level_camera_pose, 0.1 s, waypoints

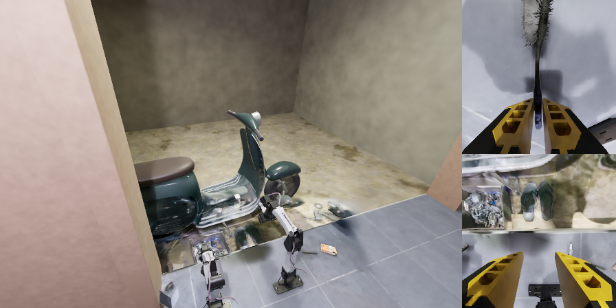R 248 1187 1128, -11 93 34, 95 0 31, 46. L -141 1424 852, 6 100 3, 92 -4 -38, 10. Camera 1635, 0 49 87, 100 0 0
R562797532489593534595500531046 L465856463506600503592496462010

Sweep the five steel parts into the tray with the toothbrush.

R562797532488593534595500532046 L464860463501600501593499464000
